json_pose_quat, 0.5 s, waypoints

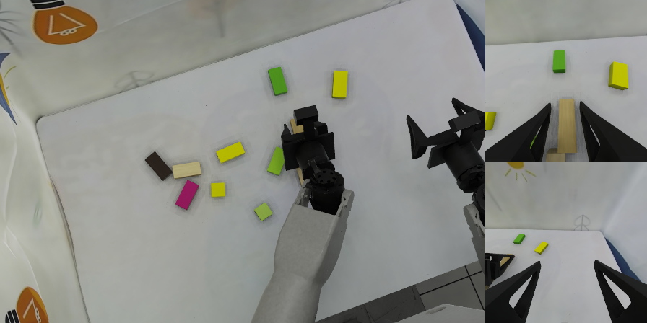R 442 -248 145, 93 -1 -37, 0 -100 1, 89. L 531 -22 24, 76 -9 -64, -12 -99 -1, 47. Camera 295 185 1251, 17 -6 -98, -35 -94 0
{"right": {"position": [0.442, -0.248, 0.145], "rotation": [0.006, 0.828, 0.002, 0.560], "gripper": 0.089}, "left": {"position": [0.531, -0.022, 0.024], "rotation": [0.021, 0.903, -0.057, 0.425], "gripper": 0.047}}

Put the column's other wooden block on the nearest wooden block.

{"left": {"position": [0.528, -0.026, 0.018], "rotation": [0.022, 0.903, -0.054, 0.425], "gripper": 0.000}}
